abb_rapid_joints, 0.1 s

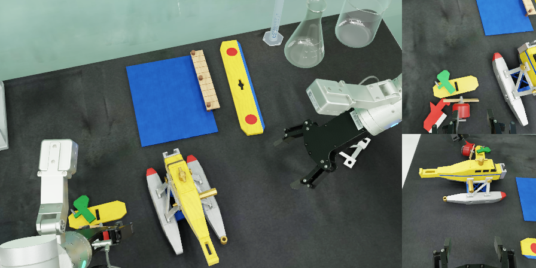R joints 50 54 -57 -77 27 4 72, 440 -168 110, 0 75 -67, 100 5 5, 69. L joints -89 55 119 -120 -120 9 44, 410 150 76, 50 -22 -84, -16 -97 16, 46. Camera 98 64 821, 51 -12 -85, -23 -97 0
T_ROB_R: MoveAbsJ [50.4,53.5,-57.3,-76.6,27.0,3.8,72.2], vmax, fine, tool0;
T_ROB_R: g_MoveTo 69.2;
T_ROB_L: MoveAbsJ [-89.4,55.1,119.3,-120.0,-119.7,8.8,43.8], vmax, fine, tool0;
T_ROB_L: g_MoveTo 46.1;

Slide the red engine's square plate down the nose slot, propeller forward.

T_ROB_R: MoveAbsJ [51.6,53.8,-58.0,-75.9,27.2,5.1,72.9], vmax, fine, tool0;
T_ROB_R: g_MoveTo 70.6;
T_ROB_L: MoveAbsJ [-89.2,56.3,120.1,-119.3,-118.5,9.7,41.8], vmax, fine, tool0;
T_ROB_L: g_MoveTo 46.4;
